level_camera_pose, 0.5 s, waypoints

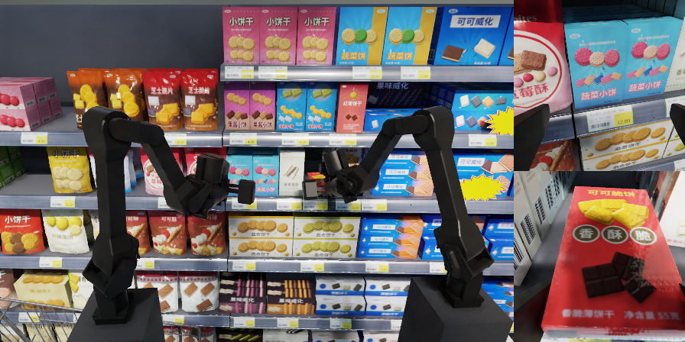R 229 507 1026, -7 49 87, 100 -3 10, 75. L -81 429 905, 23 24 94, 97 1 -24, 86. Camera 538, 0 39 92, 100 0 0
R557627507493549587600497510075 L480607476523524594597501476086

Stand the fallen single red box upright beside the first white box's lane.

R567607481466543583593500538070
